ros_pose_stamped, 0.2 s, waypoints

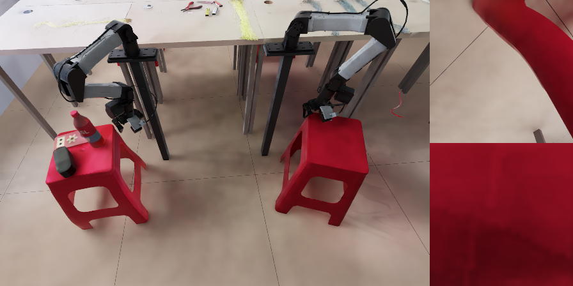R -81 -522 -319, 13 10 -99, -32 95 5, 98. L -85 454 -347, 5 26 -96, -74 65 14, 98. Camera -954 8 550, 63 -1 -78, -4 -100 -2
right_pose: {position: {x: -0.0809, y: -0.5216, z: -0.3195}, orientation: {x: -0.161, y: 0.984, z: 0.037, w: 0.071}}
right_gripper: {position: 0.0982}
left_pose: {position: {x: -0.0849, y: 0.4542, z: -0.3472}, orientation: {x: -0.402, y: 0.906, z: 0.110, w: 0.076}}
left_gripper: {position: 0.0979}

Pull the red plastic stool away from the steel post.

right_pose: {position: {x: -0.0898, y: -0.5500, z: -0.2959}, orientation: {x: -0.167, y: 0.985, z: -0.003, w: 0.048}}
left_pose: {position: {x: -0.0956, y: 0.5099, z: -0.3411}, orientation: {x: -0.358, y: 0.905, z: 0.210, w: 0.096}}
left_gripper: {position: 0.0982}
